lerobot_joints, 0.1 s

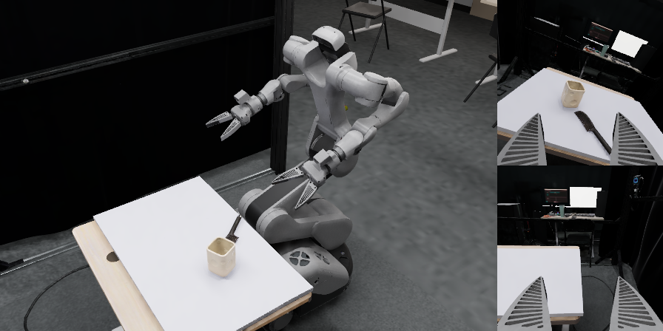R joints -143 3 9 -167 5 -24 6, 214 -261 244, 94 0 -35, 0 -100 1, 119. L joints 142 -18 -9 -166 -17 30 -12, 208 258 231, 93 0 -37, 13 -94 33, 119. Base. Camera 1057 1362 1309, -44 -70 -56, -85 53 0
{"right_j1.pos": -142.9, "right_j2.pos": 3.3, "right_j3.pos": 9.1, "right_j4.pos": -166.7, "right_j5.pos": 5.2, "right_j6.pos": -24.3, "right_j7.pos": 6.0, "right_grip.pos": 99, "left_j1.pos": 141.8, "left_j2.pos": -18.2, "left_j3.pos": -8.8, "left_j4.pos": -166.4, "left_j5.pos": -17.1, "left_j6.pos": 29.9, "left_j7.pos": -11.7, "left_grip.pos": 99, "forward.pos": 0.0, "left.pos": 0.0, "turn_left.pos": 0.0}

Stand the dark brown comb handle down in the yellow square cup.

{"right_j1.pos": -142.9, "right_j2.pos": 3.3, "right_j3.pos": 9.1, "right_j4.pos": -166.7, "right_j5.pos": 5.2, "right_j6.pos": -24.3, "right_j7.pos": 6.0, "right_grip.pos": 99, "left_j1.pos": 141.8, "left_j2.pos": -18.2, "left_j3.pos": -8.8, "left_j4.pos": -166.4, "left_j5.pos": -17.1, "left_j6.pos": 29.9, "left_j7.pos": -11.6, "left_grip.pos": 97, "forward.pos": 0.1, "left.pos": 0.0, "turn_left.pos": 0.0}
